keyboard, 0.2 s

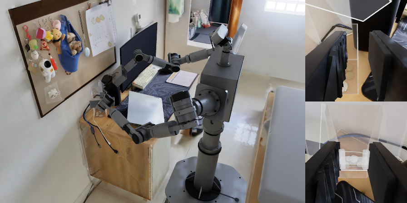R -302 880 1455, -74 67 -10, -13 0 99, 25. L -317 931 1394, -12 40 91, 99 1 13, 20. Camera 1098, 0 56 83, 100 0 0

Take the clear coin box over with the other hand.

R> x14 L> a2 f8 w14 x1
